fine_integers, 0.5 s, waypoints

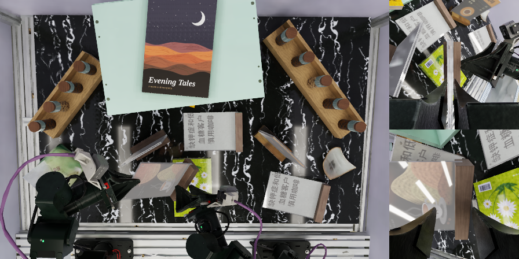R 264 22 163, 78 32 -53, -17 -71 -68, 51. L 309 151 249, 36 -85 -39, -53 -53 66, 6. Camera 516 4 1006, -10 -1 -100, 1 -100 1
26377,2172,16272,-22386,6292,-10163,5135,30914,15086,24854,20207,-3765,7526,644

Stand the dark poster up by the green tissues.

23899,-1882,16665,-24194,4053,-10993,5204,26838,20845,22996,23281,-7007,7339,0
